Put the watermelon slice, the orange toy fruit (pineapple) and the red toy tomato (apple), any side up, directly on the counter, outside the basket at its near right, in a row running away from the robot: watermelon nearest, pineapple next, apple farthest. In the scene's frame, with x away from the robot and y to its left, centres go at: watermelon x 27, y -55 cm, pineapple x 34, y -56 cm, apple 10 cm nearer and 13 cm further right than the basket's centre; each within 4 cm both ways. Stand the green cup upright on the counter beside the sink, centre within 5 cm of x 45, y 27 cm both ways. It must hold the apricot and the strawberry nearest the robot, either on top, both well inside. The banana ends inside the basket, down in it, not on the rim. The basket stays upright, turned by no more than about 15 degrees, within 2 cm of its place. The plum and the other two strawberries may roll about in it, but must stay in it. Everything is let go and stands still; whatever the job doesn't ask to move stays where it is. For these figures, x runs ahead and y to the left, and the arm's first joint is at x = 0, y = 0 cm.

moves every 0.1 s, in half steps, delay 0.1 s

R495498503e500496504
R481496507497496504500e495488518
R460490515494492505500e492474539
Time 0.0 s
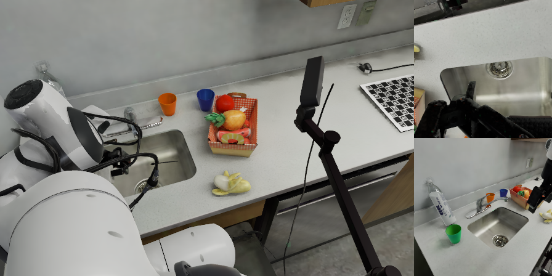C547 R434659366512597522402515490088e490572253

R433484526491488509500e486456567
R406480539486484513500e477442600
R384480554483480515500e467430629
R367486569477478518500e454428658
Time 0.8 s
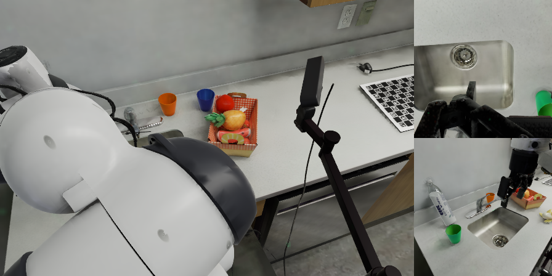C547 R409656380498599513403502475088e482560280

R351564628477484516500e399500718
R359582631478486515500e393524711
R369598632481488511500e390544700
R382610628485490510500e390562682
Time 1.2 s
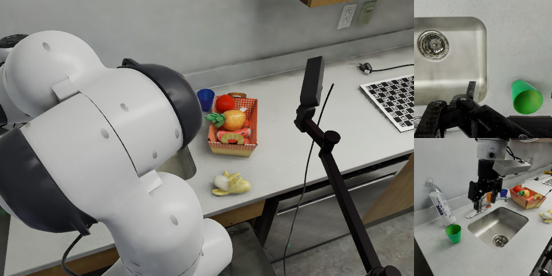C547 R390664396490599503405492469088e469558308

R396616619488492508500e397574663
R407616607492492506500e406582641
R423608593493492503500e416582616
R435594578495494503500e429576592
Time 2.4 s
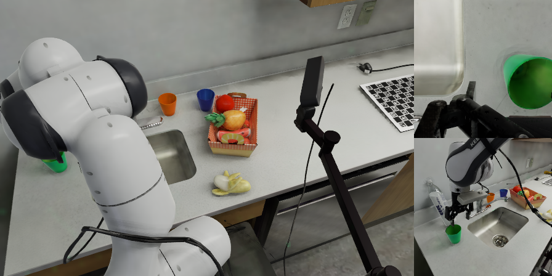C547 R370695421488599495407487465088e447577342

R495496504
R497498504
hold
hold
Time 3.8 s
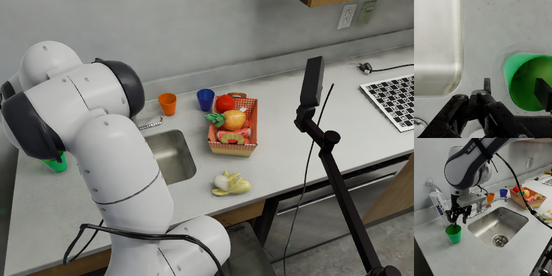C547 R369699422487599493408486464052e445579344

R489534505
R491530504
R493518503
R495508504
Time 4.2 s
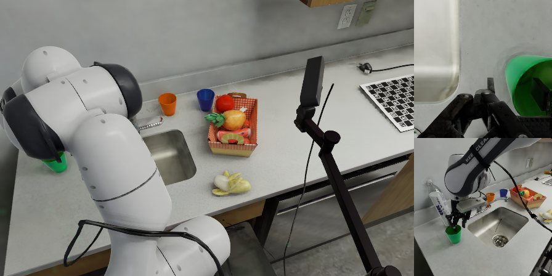C547 R368705422487599494408486464048e444582346

R498502505
R498498505
hold
hold
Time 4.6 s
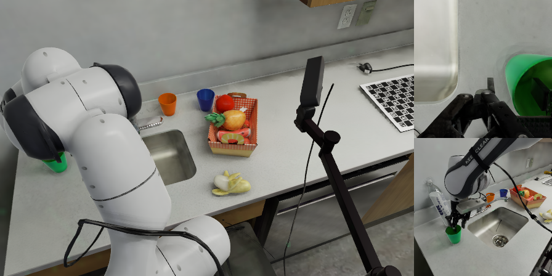C547 R368706422487599494408486464048e443583346

hold
hold
hold
R502502499500500500460
R502502499500500500460
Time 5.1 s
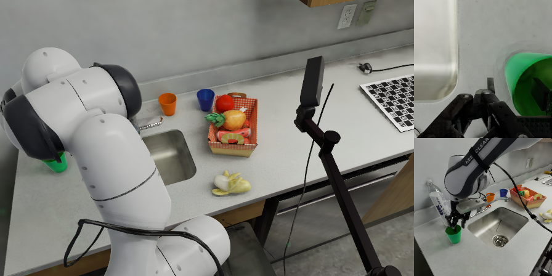C547 R368705423487599495408486464047e443583346

R502502499500500500460
R502502499500500500465
R502502499500500500475
R501502497500500500485
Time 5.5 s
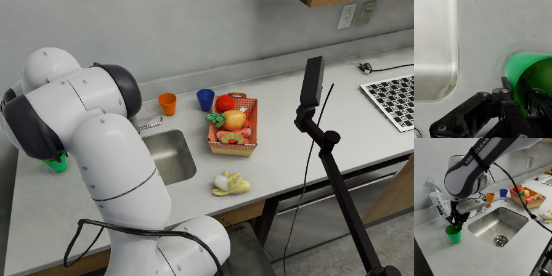C547 R368705423487599495408486464011e443583346

R502500499500500500495
R502500499499500498495
R504480494499500498495
R506458488
R527450440
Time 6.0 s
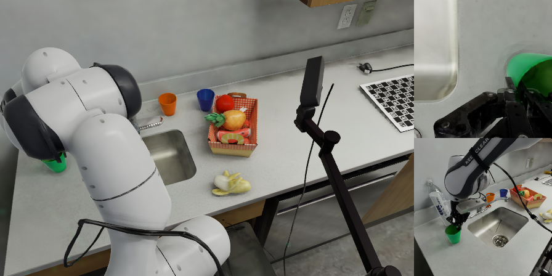C547 R368705423487599495408486464006e444582346

R548444392
R569454344
R582462316
R585472317
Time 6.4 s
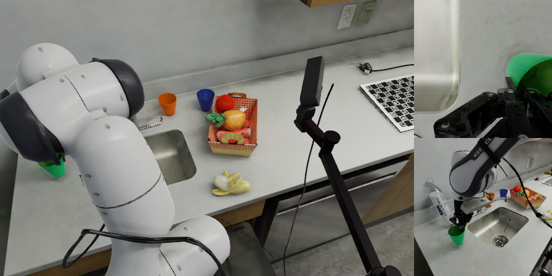C547 R372701411488599494409486462006e447575339

R583478327501506502495
R570494364501508502495
R555510398501508502495
R537522438501508502495
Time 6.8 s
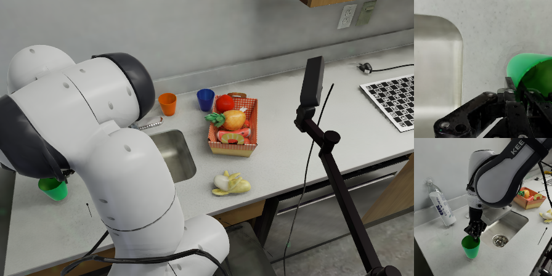C547 R381701389488599494409486461006e455566327

R518530464501506502495
R507518481501506502495
R499506489
R492500493
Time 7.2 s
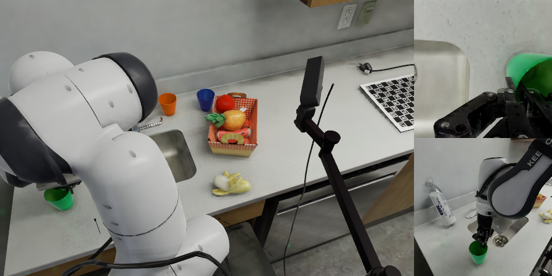C547 R386705384488599495408487462006e456564324

R492498493
R492498493498504501529
R492498493498504501529
R493498495498504501527
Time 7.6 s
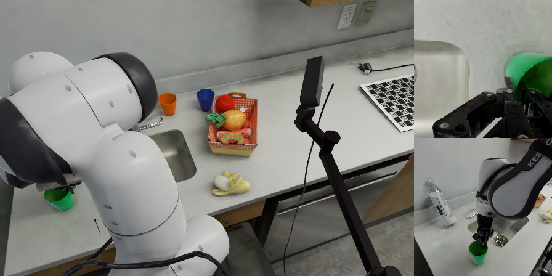C547 R386706384487599495408486462013e456564324

R496498495498504501517
R497498499498504501508
hold
hold
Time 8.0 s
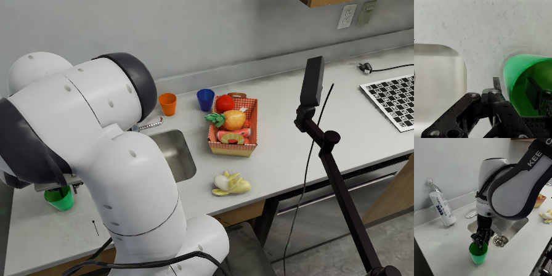C547 R385706383487599494408486464035e456564324

hold
R504476503
R506452504
R520408508
R533370513
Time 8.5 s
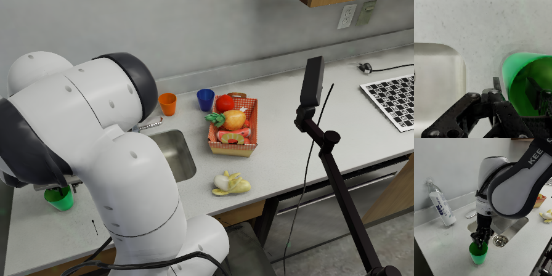C547 R384703383486599495408485464035e457564323

R572352530503502501516
R607350546506504504516
R641364558509506505531
R662382559509504505522
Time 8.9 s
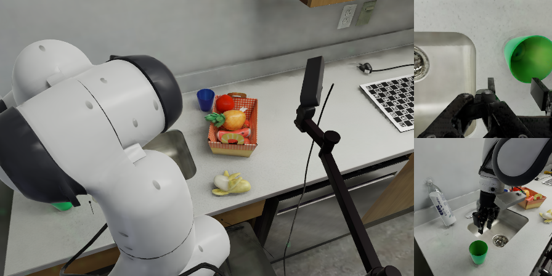C547 R391684389484599497407484468049e467559313

R673402563509504505536
R674416565511504504530
R673434572511504504522
R673448577511502504513
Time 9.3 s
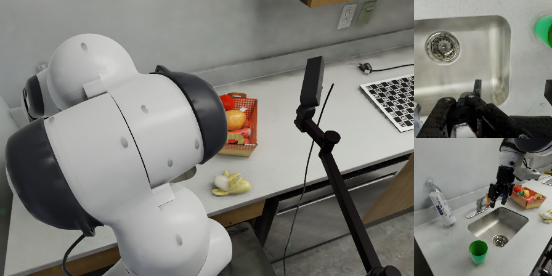C547 R415669402480598504405481474080e478557303

R672466584511502504500
R670478589508502503500
R664488596508502503500
R660492607509502505500
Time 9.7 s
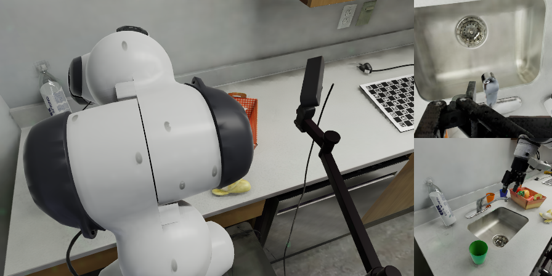C547 R440663415477597511405479478088e483557301

R655500614509502505500
R656508620509502505500
R657516626509502505500
R658520628511502504500
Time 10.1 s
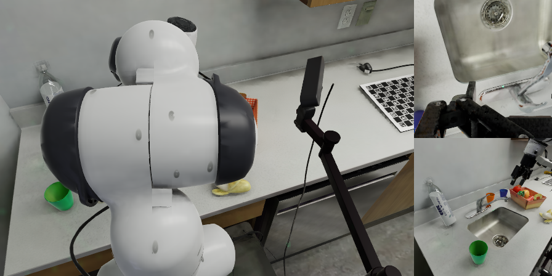C547 R464662430473595517405476482088e483557307

R660528629510502502500
R662532628510502502500
R662538628508502503500
R663540626508502503500
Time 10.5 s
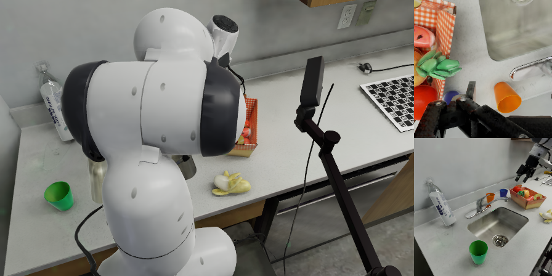C547 R487665446471592525405473486088e482560322

R660544625508500503500
R660546625508500503500
R626558614506498504500
R597572604505496502500
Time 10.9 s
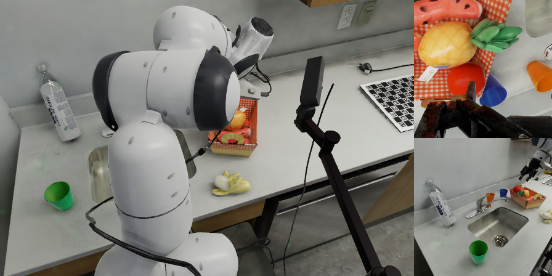C547 R510670462469590531405471490088e483568340

R551572582503494501500
R519564562502492499500
R504540540502490499500
R501516526502490499500
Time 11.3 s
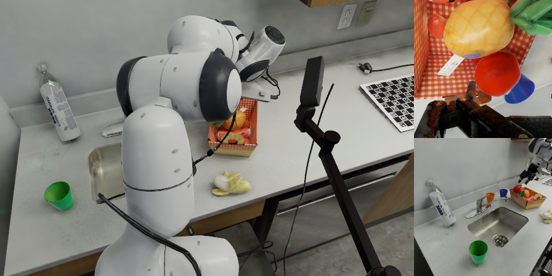C547 R518680472469589532405470492088e485577353

R508502516502492499500
R511496510502492499500
R510496506502494499500
R509500505502494499500
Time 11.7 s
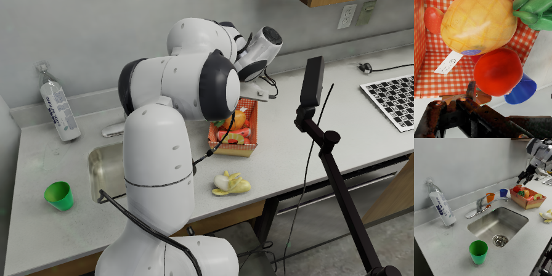C547 R518681474469590532405470491088e485579355

R508502503502494499500
R505504502
hold
hold
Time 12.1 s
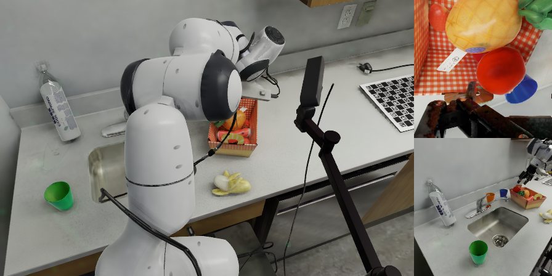C547 R519681474469589532405471488088e486580355

hold
hold
hold
hold
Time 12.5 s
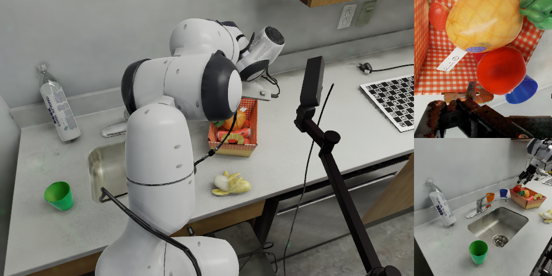C547 R519682474468589532405471488088e486580356

hold
R499518507
R499536516
R492556524
R488572530
R489568532
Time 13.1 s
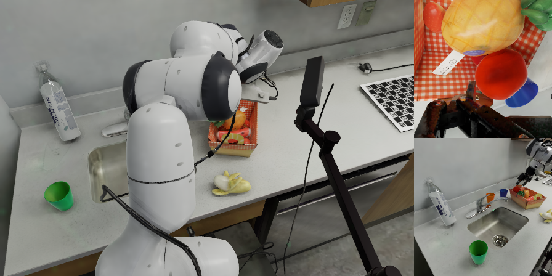C547 R517686475467589531406469488088e486582358

R492560530
R495546527
R499536525
R502522519
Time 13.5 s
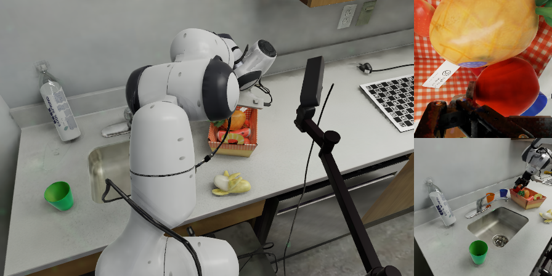C547 R515695478467589530406469488088e486587362

R507510514
R508504512
R509500509
R506500508
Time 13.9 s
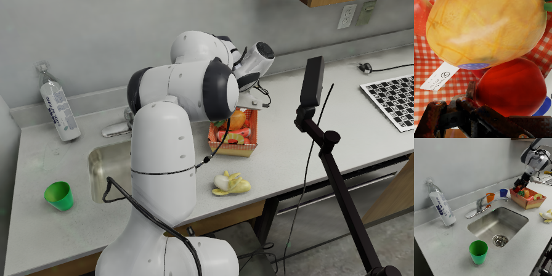C547 R514697480467589531406469488088e486588364

R505502506
R504502505
R504502503
hold
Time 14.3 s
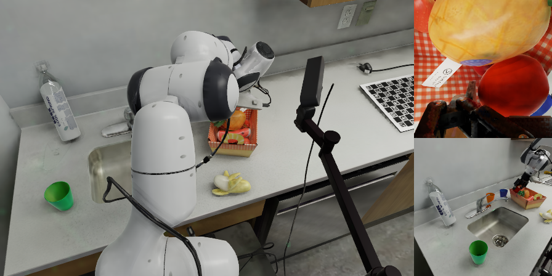C547 R515697480468589532405470488088e486589364

hold
hold
hold
hold
R499500498498500501460
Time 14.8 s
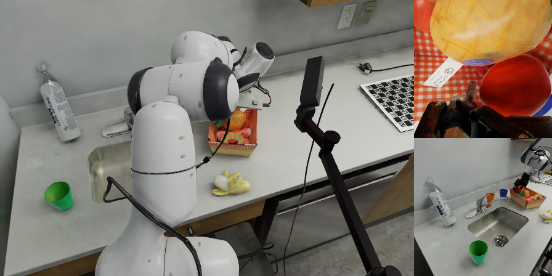C547 R515697481469589532405471488088e486589364

R499500498498500501460
R499500498498500501460
R499500498498500501460
R497486490498500501460
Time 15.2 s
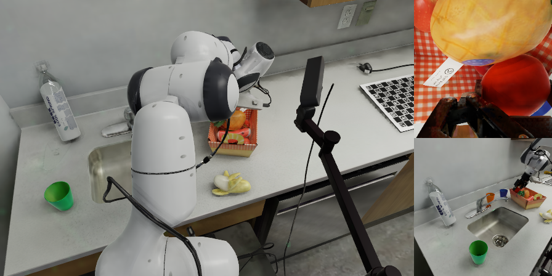C547 R515697481469589532405471488074e486589364

R496470482498500501460
R494448470498500501460
R493426457
R514410433496518500490
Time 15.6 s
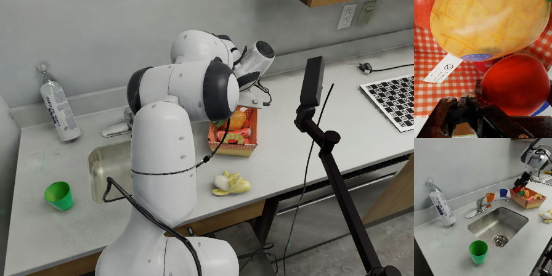C547 R515694481468589533405471488074e486587362

R535402416490536498490
R569422409485568496490
R592450406481592493490
R607474408480608494490
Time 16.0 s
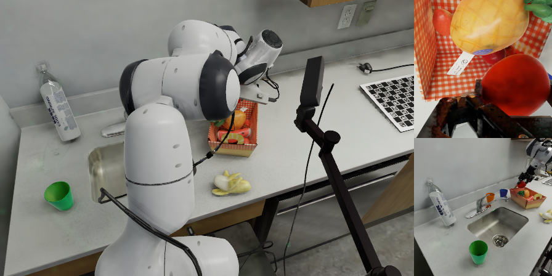C547 R524682474477590536404472508074e485580356

R611490413479614493490
R614492418480618492490
R616490424480618492490
R615494429482620491490
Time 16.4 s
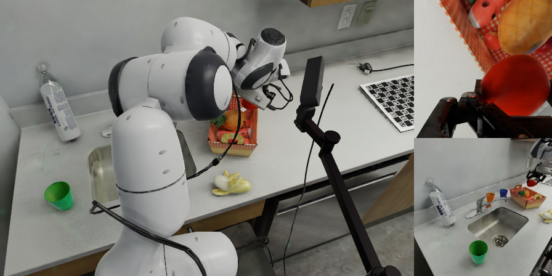C547 R543680464500594533423479561074e481576352

R616500437481620489490
R603528446484606490490
R590548456484592490490
R565584473487560491490
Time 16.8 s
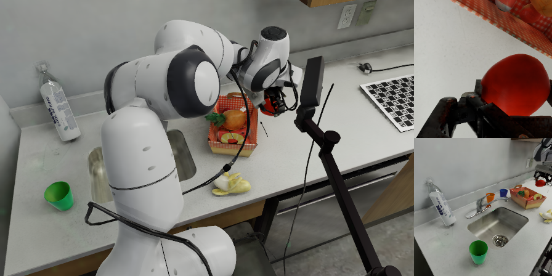C547 R559682454517596520468486594074e477579355

R546610485489536492490
R526622494495518494490
R518622505500512496490
R512600507501508497490
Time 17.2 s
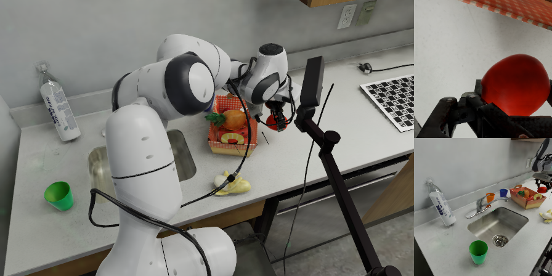C547 R565698451523597511485492599074e476588363

R511578510502506499490
R509552514
R507538514
R506518513
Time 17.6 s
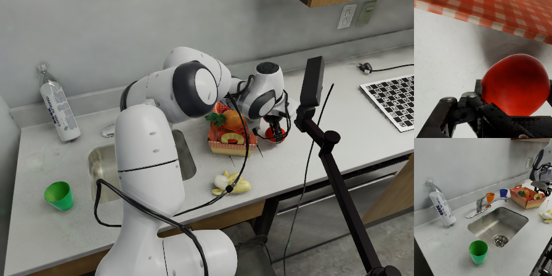C547 R566713450524597510487493599074e478595369

R503504512
R503496510
R502498508
R502498508502502499515
